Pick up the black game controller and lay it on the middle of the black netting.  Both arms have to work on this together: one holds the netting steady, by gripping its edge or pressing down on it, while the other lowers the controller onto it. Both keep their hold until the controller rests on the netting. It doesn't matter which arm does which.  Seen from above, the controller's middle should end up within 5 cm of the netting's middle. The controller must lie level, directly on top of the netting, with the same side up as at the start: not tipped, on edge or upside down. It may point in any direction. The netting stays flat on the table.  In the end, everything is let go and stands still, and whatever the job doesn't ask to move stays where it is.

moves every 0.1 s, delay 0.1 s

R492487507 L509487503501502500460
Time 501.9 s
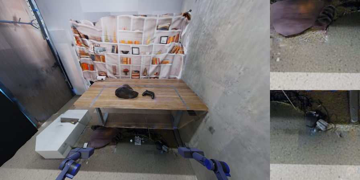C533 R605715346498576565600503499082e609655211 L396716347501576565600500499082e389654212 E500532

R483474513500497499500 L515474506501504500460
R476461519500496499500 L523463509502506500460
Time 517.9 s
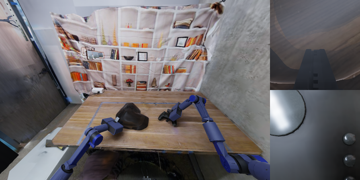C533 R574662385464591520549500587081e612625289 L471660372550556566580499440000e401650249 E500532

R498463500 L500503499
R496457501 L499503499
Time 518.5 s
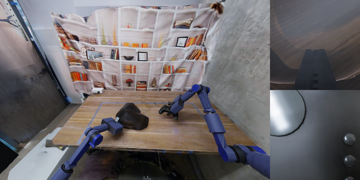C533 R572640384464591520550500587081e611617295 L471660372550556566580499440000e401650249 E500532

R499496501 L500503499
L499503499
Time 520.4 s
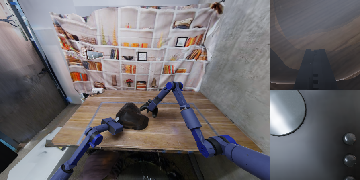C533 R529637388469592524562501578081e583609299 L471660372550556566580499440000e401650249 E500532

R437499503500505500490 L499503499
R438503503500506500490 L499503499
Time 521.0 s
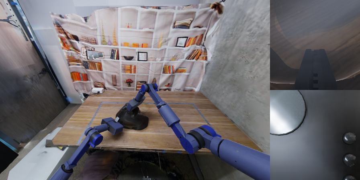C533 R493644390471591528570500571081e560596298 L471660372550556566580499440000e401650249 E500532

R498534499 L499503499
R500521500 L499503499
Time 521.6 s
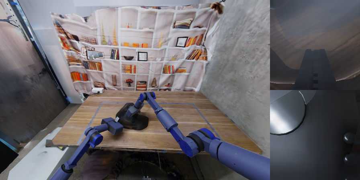C533 R492658391471592528571500571081e560599296 L471660372550556566580499440000e401650249 E500532

R501505500 L500503499
R501503500 L499503499
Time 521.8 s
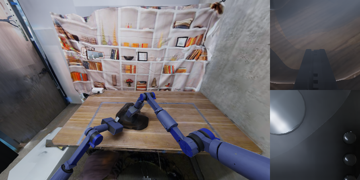C533 R492659391471591529571500571081e560599296 L471660372550556566580499440000e401650249 E500532

L499503499
L500503499
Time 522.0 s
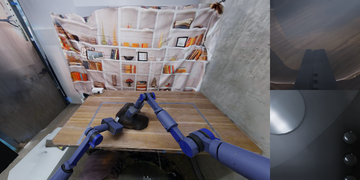C533 R492659391471591529571500571081e559599296 L471660372550556566580499440000e401650249 E500532

L500503499
R500502499 L499503499
R500502499 L499503499
L500503499
L500503499
R501502499500500500514 L499503499
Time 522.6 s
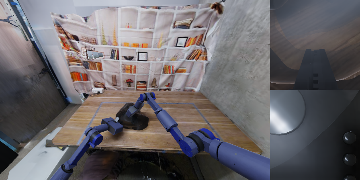C533 R492659391471591529571500571081e559599296 L471660372550556566580499440000e401650249 E500532

L499503499
L500503499
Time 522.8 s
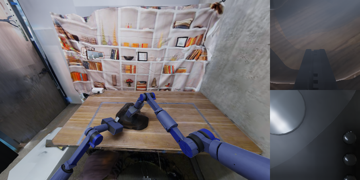C533 R491659391471591529571500571083e559599296 L471660372550556566580499440000e401650249 E500532

L500503499
L499503499
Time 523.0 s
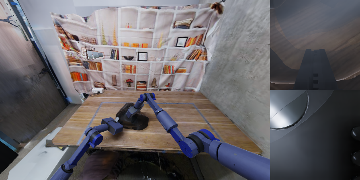C533 R492660391471591529571500571083e559599296 L471660372550556566580499440000e401650249 E500532

L499503499
L500503499
L500503499
R500495500 L499503499
R500489500 L499503499
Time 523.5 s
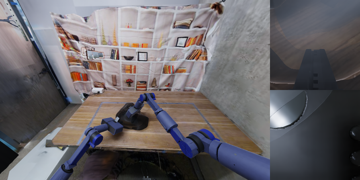C533 R492660390471591528571501571083e559599296 L471660372550556566580499440000e401650249 E500532

R500481500 L500494499
R500476500 L500485499
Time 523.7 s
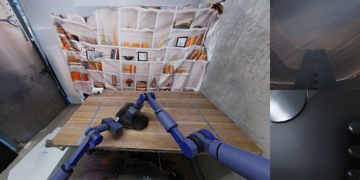C533 R492658390471592528570501571083e559599296 L471660372550557566580500440000e401650250 E500532

R501466500 L498470497
R502459498 L496457494
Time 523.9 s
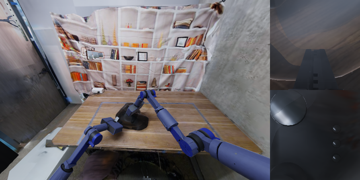C533 R492652390472592528570500571082e559598297 L470657370549559565580500440000e401650251 E500532

R503457497 L492453489
R505456496 L489452485
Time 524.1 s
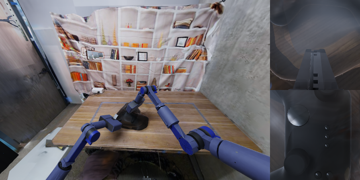C533 R493643389472592528570500571082e559596298 L469647369549558565580500440000e401649254 E500532

R506464495 L488459483
R506473494 L486467481
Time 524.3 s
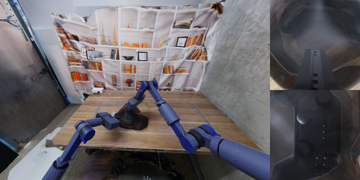C533 R494633388472592528570500571082e559594298 L467637365549558565580500440000e400648256 E500532

R504486497 L492483489
R500497499 L498497498
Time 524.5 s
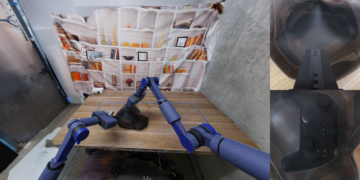C533 R494627387471591528570500571082e560593299 L464631362549558565580500440000e399648257 E500532

hold
hold
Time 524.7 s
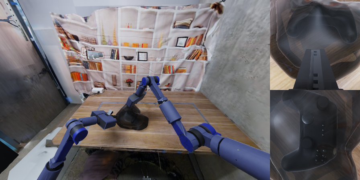C533 R494626387471591529570500571082e560593299 L464630362549558565580500440000e399647257 E500532

hold
hold
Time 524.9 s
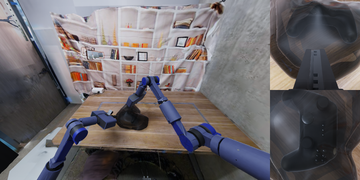C533 R494626387471591529570500571082e560593299 L464630362549558565580500440000e399647257 E500532

hold
hold
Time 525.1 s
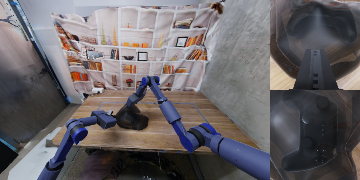C533 R494626387471591529570500571082e560593299 L464630362549558565580500440000e399647257 E500532

hold
hold
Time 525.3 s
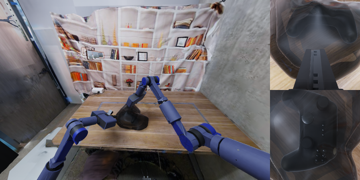C533 R494626387471591529570500571082e560593299 L464630362549558565580500440000e399647257 E500532

hold
hold
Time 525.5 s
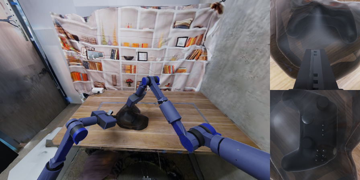C533 R494626387471591529570500571082e560593299 L464630362549558565580500440000e399647257 E500532

hold
hold
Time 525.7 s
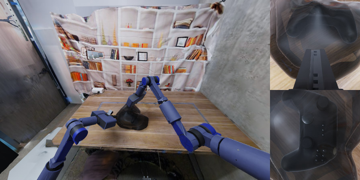C533 R494626387471591529570500571082e560593299 L464630362549558565580500440000e399647257 E500532

done
